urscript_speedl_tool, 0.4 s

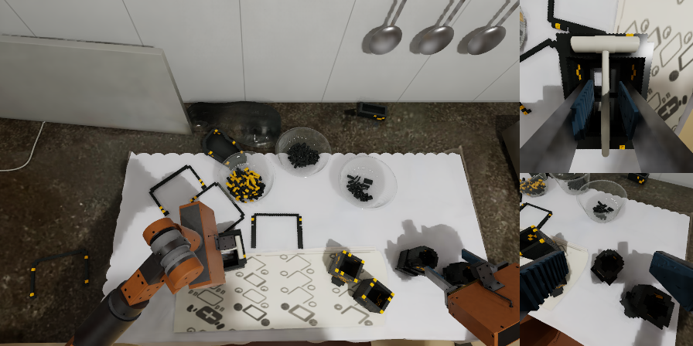R 408 645 59, -25 74 62, 92 -1 38, 85. L -86 718 98, 20 98 4, 22 0 -98, 25. Camera 798, 1 92 38, 100 -1 0

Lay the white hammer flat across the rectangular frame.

speedl(in_tool([0.000, 0.000, 0.000, 0.00, 0.00, 0.00]), a=5) # right
rq_move(6) # right
speedl(in_tool([0.001, 0.000, -0.009, 0.00, 0.00, 0.00]), a=5) # left
rq_move(130) # left
